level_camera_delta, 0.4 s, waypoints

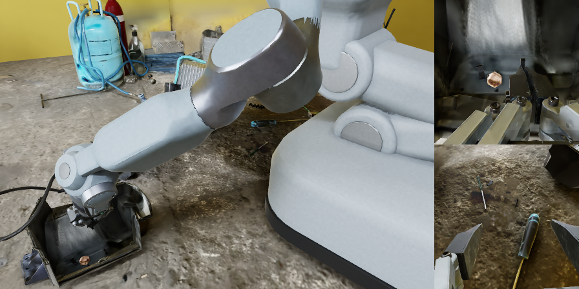R 270 475 1293, -57 68 -45, -62 0 78, 70. L -307 582 586, -30 86 42, 82 0 58, 3. Camera 690, 0 52 85, 100 0 0

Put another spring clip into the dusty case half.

R500500500500500500501 L500580501493503495497
